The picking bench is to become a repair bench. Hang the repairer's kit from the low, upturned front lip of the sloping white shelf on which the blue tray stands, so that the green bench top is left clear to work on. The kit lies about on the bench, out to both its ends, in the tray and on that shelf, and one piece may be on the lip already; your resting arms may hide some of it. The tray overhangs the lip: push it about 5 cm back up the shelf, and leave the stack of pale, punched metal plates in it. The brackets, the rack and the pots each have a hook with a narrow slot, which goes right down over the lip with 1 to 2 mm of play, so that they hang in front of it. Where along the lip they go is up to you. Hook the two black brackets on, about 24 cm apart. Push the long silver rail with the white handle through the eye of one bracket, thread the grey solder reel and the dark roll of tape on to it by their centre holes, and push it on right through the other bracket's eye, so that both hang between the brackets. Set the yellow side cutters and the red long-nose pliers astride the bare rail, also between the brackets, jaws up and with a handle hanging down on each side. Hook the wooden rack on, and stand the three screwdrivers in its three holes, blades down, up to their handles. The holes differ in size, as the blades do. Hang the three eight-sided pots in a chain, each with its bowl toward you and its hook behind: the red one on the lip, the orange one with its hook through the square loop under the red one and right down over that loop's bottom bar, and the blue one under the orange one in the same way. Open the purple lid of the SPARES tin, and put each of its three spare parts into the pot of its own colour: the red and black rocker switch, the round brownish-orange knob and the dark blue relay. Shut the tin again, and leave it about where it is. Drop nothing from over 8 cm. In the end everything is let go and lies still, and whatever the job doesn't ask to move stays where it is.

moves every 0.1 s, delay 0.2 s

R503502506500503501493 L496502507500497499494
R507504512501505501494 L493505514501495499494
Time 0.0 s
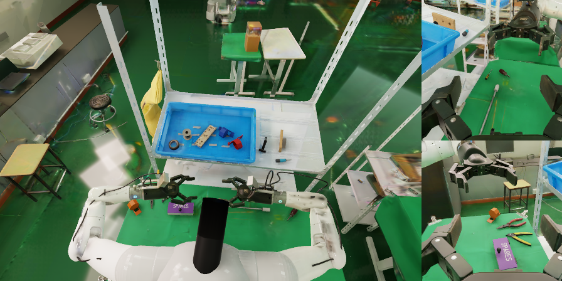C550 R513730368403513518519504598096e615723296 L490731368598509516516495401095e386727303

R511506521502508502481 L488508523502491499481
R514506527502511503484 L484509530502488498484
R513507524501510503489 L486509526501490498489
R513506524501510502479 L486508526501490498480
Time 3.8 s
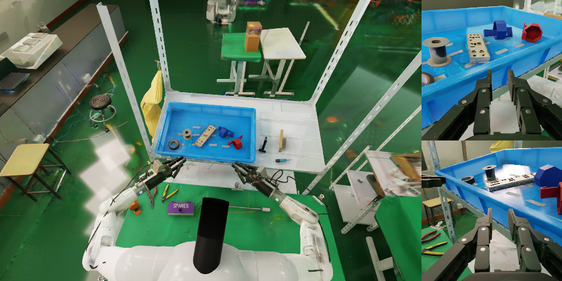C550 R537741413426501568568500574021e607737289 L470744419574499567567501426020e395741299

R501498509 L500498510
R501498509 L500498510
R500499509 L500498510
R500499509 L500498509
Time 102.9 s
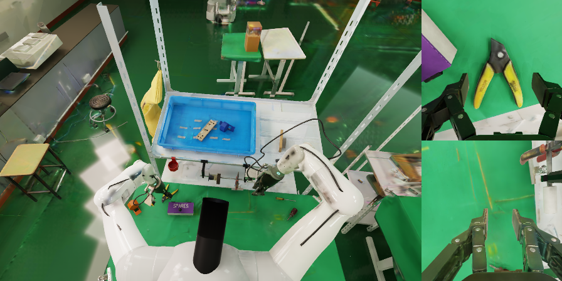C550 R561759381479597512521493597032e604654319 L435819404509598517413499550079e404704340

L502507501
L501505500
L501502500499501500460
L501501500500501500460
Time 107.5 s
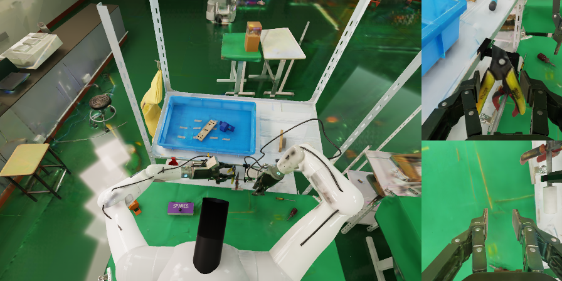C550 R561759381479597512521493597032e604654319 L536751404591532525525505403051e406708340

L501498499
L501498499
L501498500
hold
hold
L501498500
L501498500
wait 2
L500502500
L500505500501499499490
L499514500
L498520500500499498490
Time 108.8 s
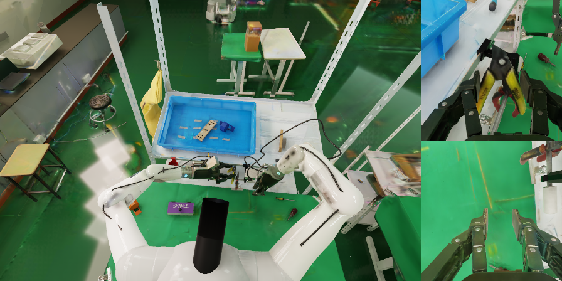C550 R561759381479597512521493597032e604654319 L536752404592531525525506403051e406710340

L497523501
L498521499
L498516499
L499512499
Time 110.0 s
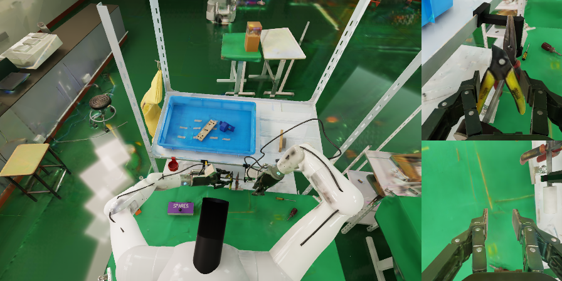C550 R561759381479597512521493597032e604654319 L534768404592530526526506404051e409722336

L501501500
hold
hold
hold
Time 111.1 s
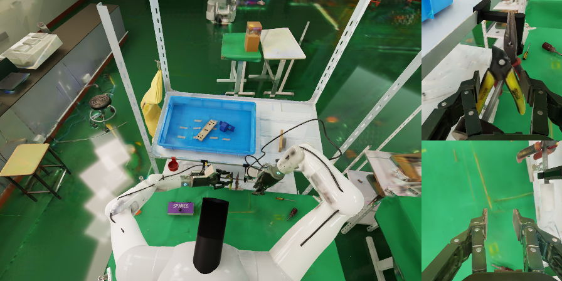C550 R563758383481597514530492595036e603652319 L535768404592529527526506404058e409723336

R533474540507535497500 L498500500500500501506
R535473542508537497500 L499498500
R534473547511536498500 L499490500
R533475549513533499500e489494505 L499483499
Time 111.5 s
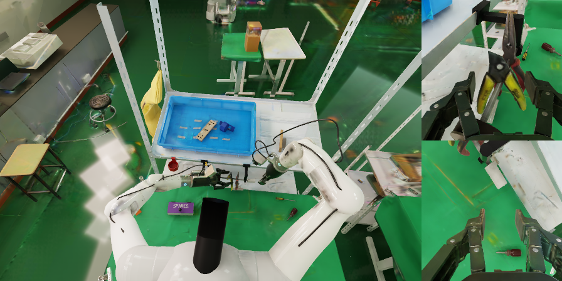C550 R577748398496596528573484567040e599647319 L535767404592529527526505404064e408721336

R531476553515530500500e492500508 L498475500
R528478557517527501500 L498474500
R526479559518524502500 L498480501
R528479558519523503500 L498488501
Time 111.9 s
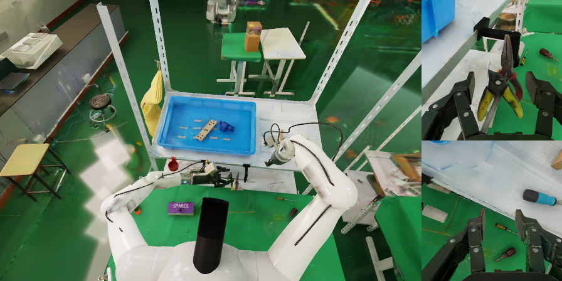C550 R591738419513588546595475521040e594644321 L535758403592529526526505404064e406717337

R527480555519520504500 L497496500
R524482551518517504500 L498499500
R518487537514513503500 L498502500
R511491525509507501500e498510509 L499502500
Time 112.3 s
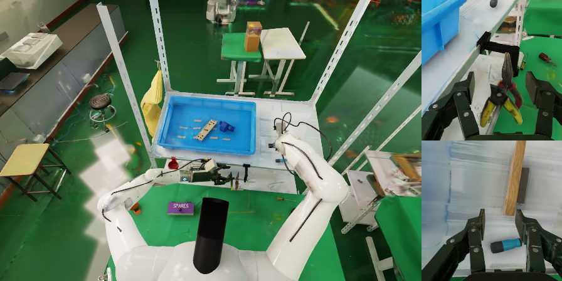C550 R603729441525574563597481483040e590645326 L535754403592529527526505404064e405713338

R506496512504503500500e502509505 L499502501
R503499503 L498502501
L498502501
hold
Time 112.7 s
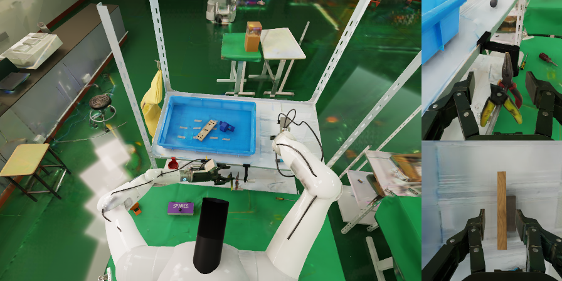C550 R606727447529569567596483476040e589648328 L535754403592530527526505404064e405713338

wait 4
R502506503
R504511505
R505517507501500499500
R506517508
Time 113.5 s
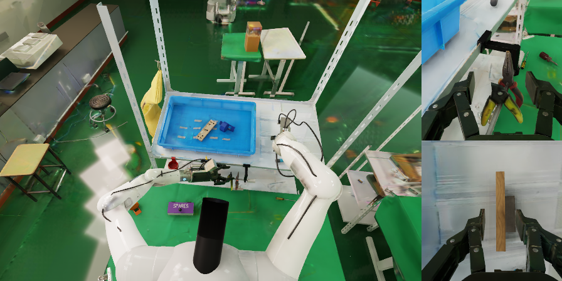C550 R606729448529569567596483476040e589649329 L534755403592530527526506404064e405713338

R505517507
R504509505
R503507504
R502507504
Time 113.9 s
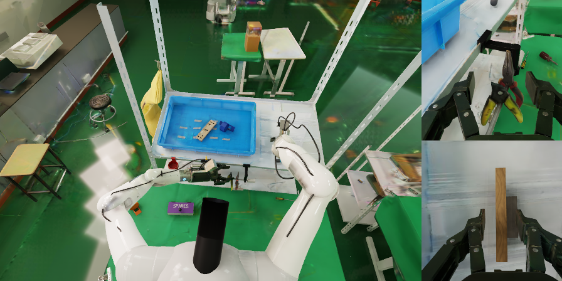C550 R609735451530568567595483475040e589653331 L534755403592530527526506404064e405713338

R502508504
R501507504
R501506503
R501506503
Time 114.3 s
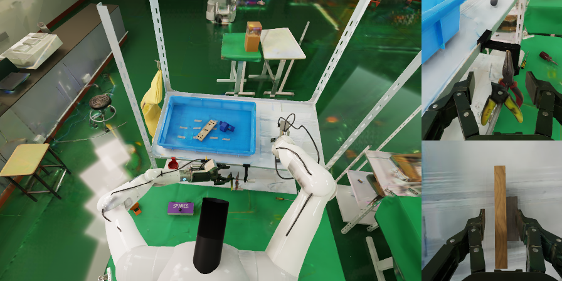C550 R610737453530568567595483475040e589655333 L534755403592530527526506404064e405713338

R502506503
R501504502
R500501501500500499460
R500500501500500499460
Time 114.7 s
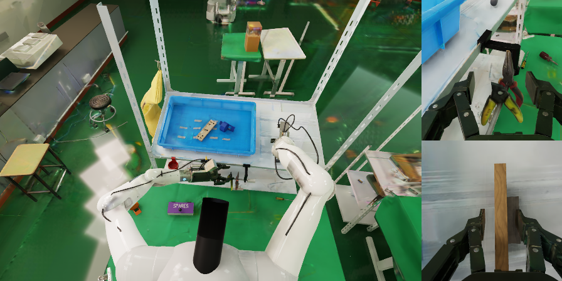C550 R610740453530568567595483475040e589656333 L534755403592530527526506404064e405713338

R499501501500499500473
R500501500500499500487
R499501499500500500487
R499501499500500500487
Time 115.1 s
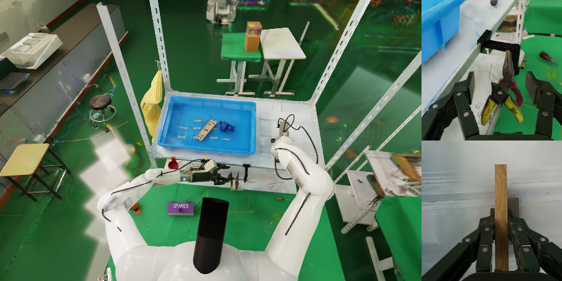C550 R611739454530567568595483475014e589657334 L534755403592530527526506404064e405713338

hold
hold
hold
hold
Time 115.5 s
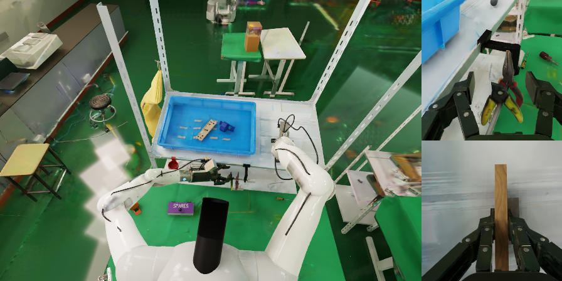C550 R610739454530567568595482475014e590656333 L534755403592530527526506404064e405713338

R499496498
R499491496
R499481491499499501490
R499475486498499502490
R498474478496495505490
R497479471494491508490
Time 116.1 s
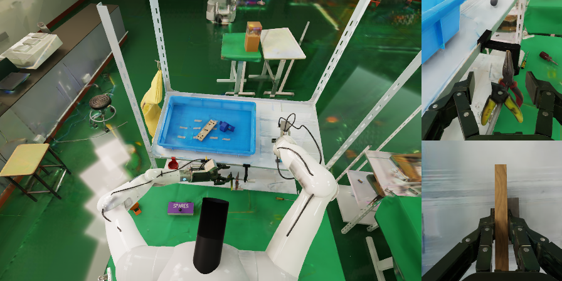C550 R610734450529569566596483477014e593653329 L534755403592530527526506404064e405713338

R501483465495488512490
R498487462495485514490
R500489462498484515490
R497488464502483515490
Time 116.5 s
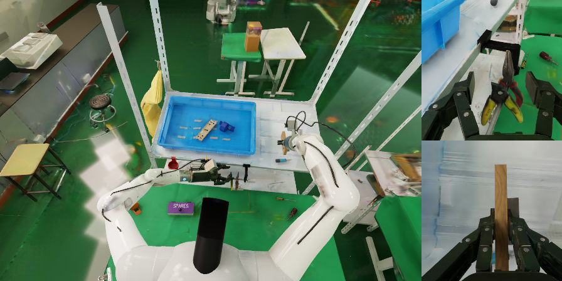C550 R609728436506577563600493498014e604653317 L534755403592530527526506404064e405713338

R497493464506480511490
R495498465508477508490
R494508466512474503490
R491513469517471499490
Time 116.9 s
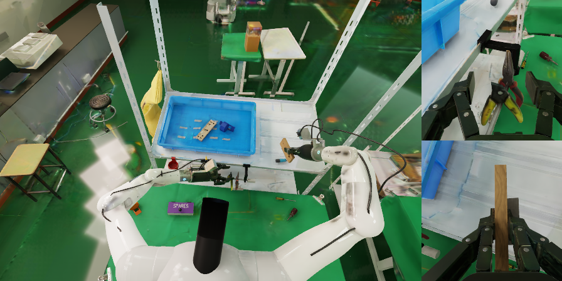C550 R606725421475572565595505531014e617664304 L534755403592530527526506404064e405713338

R492518468521472496490
R491518469524473495490
R492519469527477493490e511537471
R491519470530479493490e507534477
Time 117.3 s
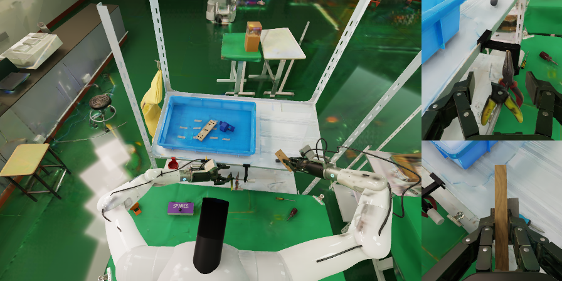C550 R602732409452557567574484566014e624678294 L534755403592530527526506404064e405713338

R493519473532483491490
R491518478535486489490
R489521486538490485490e501528485
R487523493541493481490e498534490
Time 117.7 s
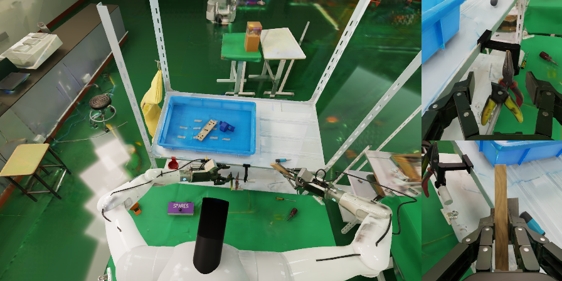C550 R596739398440537571551448569014e626690287 L534755403592530527526506404064e405713338

R485525499543498477490e497535489
R482528502544501474490e493544492
R483530504543505471490e491546490
R483531505542508470490e487553491
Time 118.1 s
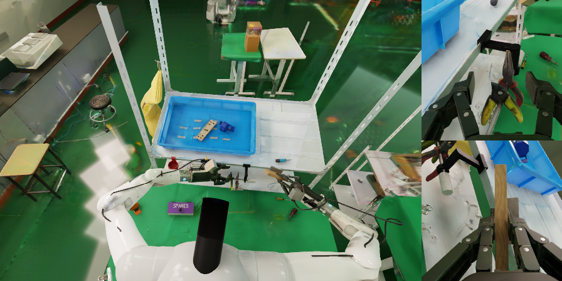C550 R589746397441518578528413542014e625701284 L534755403592530527526506404064e405713338

R487527504533509475490e487546491
R490522503525509481490e487539492
R496513501513506490490e492523495
R499503501502502500490
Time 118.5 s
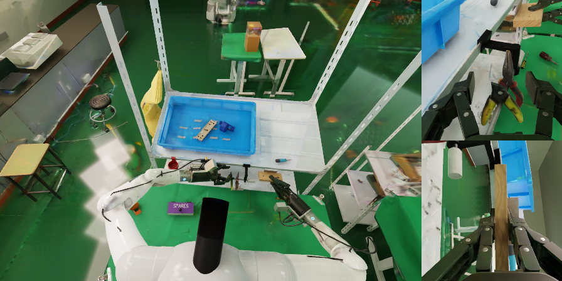C550 R583755398450503587497400501014e623712282 L534755403592530527526506404064e405713338

R503495502
R501497501
R502497501
R501498501
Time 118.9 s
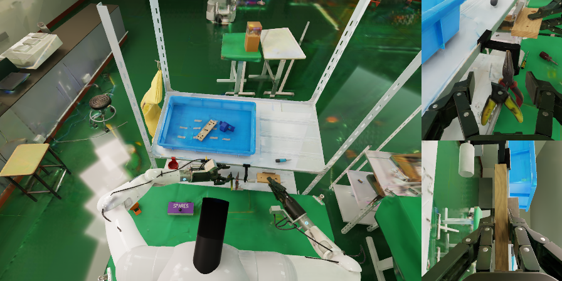C550 R583757398451502587497400500014e621717281 L534755403592530527526506404064e405713338

R501498501
R501498501
R501498501
R501498501
R501498501
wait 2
R501499503
R501498506
R500498509501500499490
R500499510
R500500510
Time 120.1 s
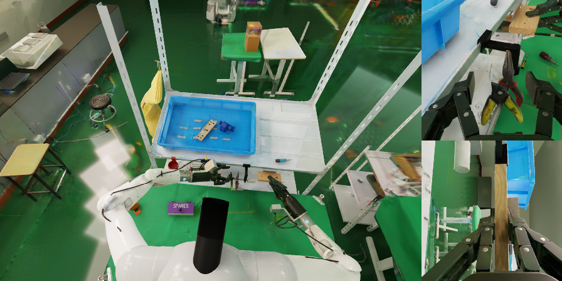C550 R584755400452501588497400499014e621717282 L534755403592530527526506404064e405713338

R500500509
R499501507
R499502506
R499505504
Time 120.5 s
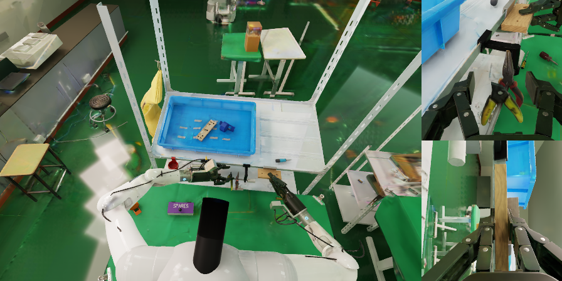C550 R585755404452500588497400499014e620718284 L534755403592530527526506404064e405713338

R498507502
R498508501
R498508500
R498506500
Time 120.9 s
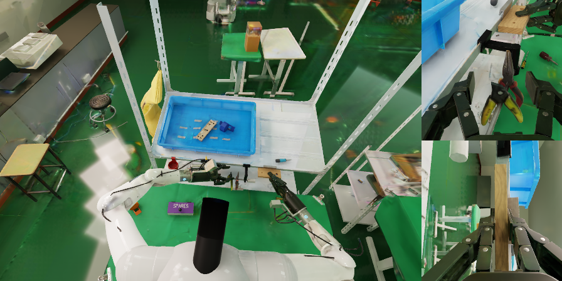C550 R585757405452501588496400499014e619720286 L534755403592530527526506404064e405713338

R498504500
R498504500
R498503499
R497502499
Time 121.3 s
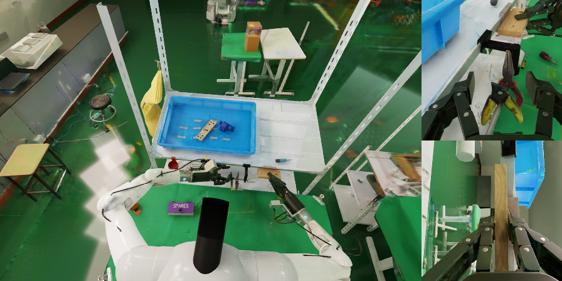C550 R585758406452501588496400499014e618722287 L534755403592530527526506404064e405713338

R498502499
R498502499
R498502499
R498502499
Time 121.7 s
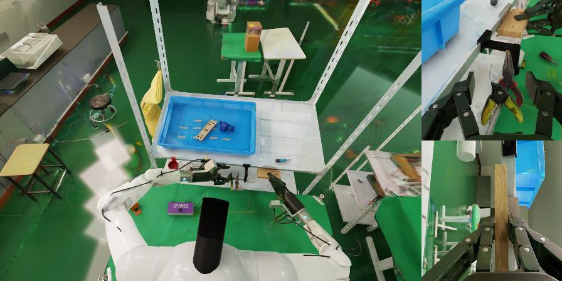C550 R585758406452500588497400499014e618722287 L534755403592530527526506404064e405713338

R498502499
R498502499
R498502499
R498501499
R498501499
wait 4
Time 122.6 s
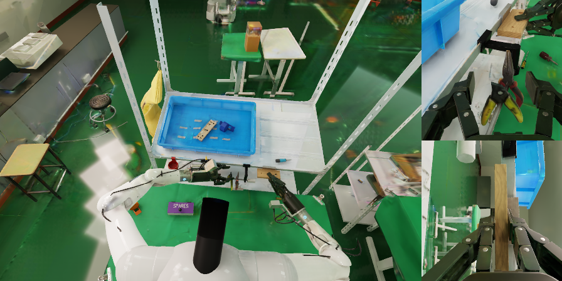C550 R585758406452501588497400499014e618722287 L534755403592530527526506404064e405713338

R500501499500500500514
R500501499500500500513
R500501500500500500511
R502499502
R502499502
R502498502
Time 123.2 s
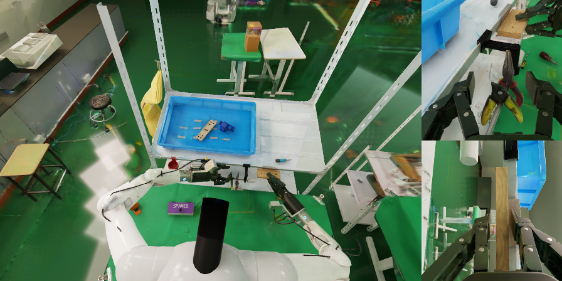C550 R584759405452501588496400499026e617722287 L534755403592530527526506404065e405713338

R501498502
R502498498
R503499495
R505498486
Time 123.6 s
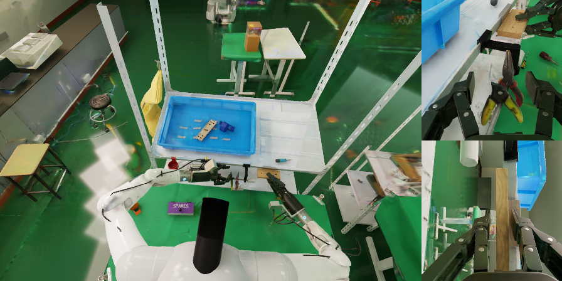C550 R583759404451501587496400499026e618722286 L534755403592530527526506404065e405713338

R506496478
R508499474497501505505
R509501475493501509505
R510506483485501518508
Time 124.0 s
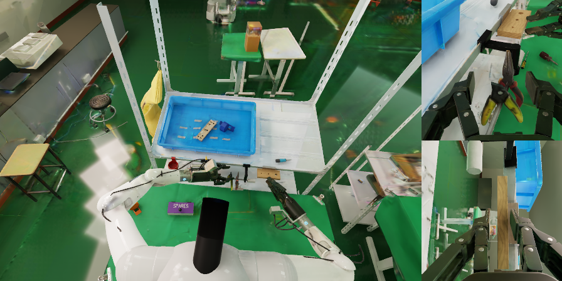C550 R584760395451501587499400501027e619720282 L534755403592530527526506404065e405713338

R512510490478501525506
R513511494475502528500
R513511496474503530500
R513512497473504530500
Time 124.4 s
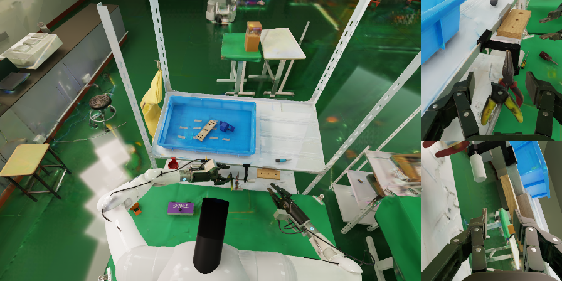C550 R587764389450509586534411530035e622715279 L534755403592530527526506404065e405713338

R513512497473504530500
R513513496473505529500e502494499
R511513496473506529500e502494499
R512513496472508529500
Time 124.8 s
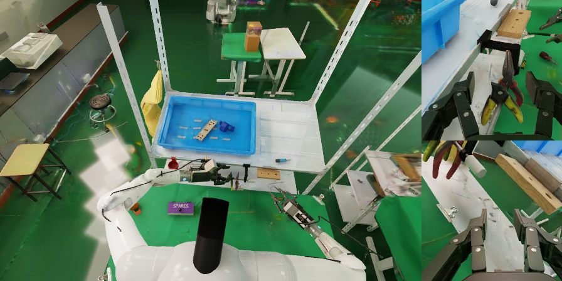C550 R592769387447519583570455555035e623712280 L534755403592530527526506404065e405713338

R512513497472509528500
R512513497472510528500
R512513497472510527500
R512513497472511526500
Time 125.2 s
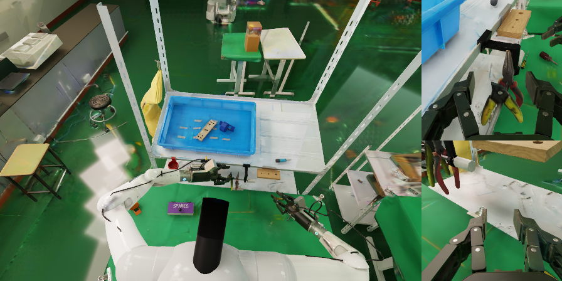C550 R596776385446529579584516551035e624709281 L534755403592530527526506404065e405713338

R512512498472512526500
R513514501469513522500
R512514505468512518500
R513513510468513511500
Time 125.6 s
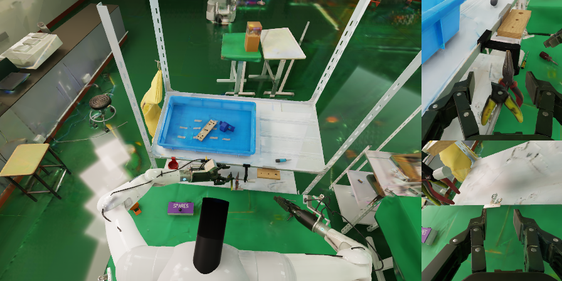C550 R600783383446542573573566517035e624705285 L534755403592530527526506404065e405713338

R510508509480508503500
R509505510482507502500
R509507507484507503500
R507506512482510502500
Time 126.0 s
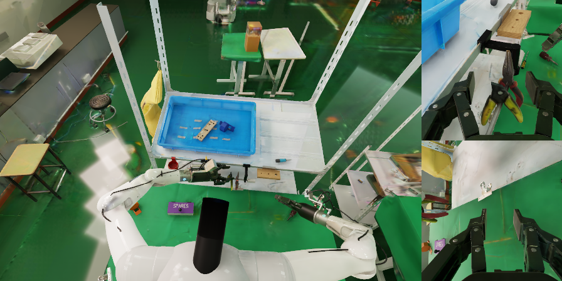C550 R605790385449561561563575478035e625696290 L534755403592530527526506404065e405713338

R506507507484511502500
R508507513481513500500e494490521
R510514511475520500500
R507507514483515498500
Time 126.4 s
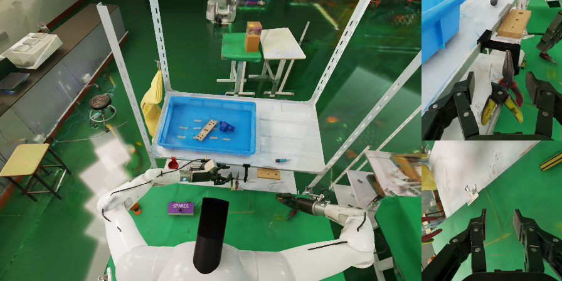C550 R608794386455574551553567449035e624691298 L534755403592530527526506404065e405713338

R509508514482518497500
R513514513478526496500
R505507514488516495500
R506509513488519493500
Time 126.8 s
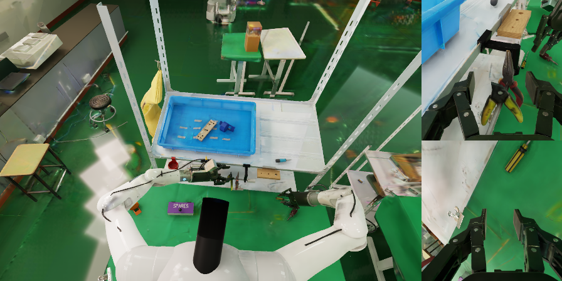C550 R612799390471589536531544416035e619686309 L534755403592530527526506404065e405713338

R513515512485530491500
R509514519487532489500
R507510515492524491500
R503506512496514493500
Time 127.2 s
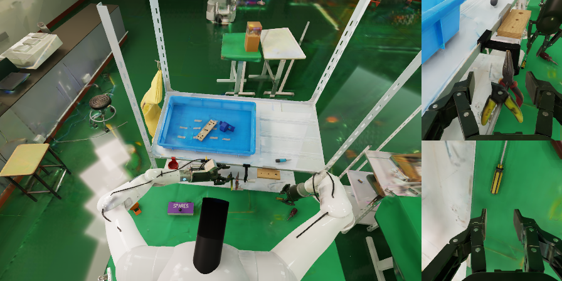C550 R617805392493597524497524403035e610681323 L534755403592530527526506404065e405713338

R502502507499507497500
R499500504
R499499502
R498499503
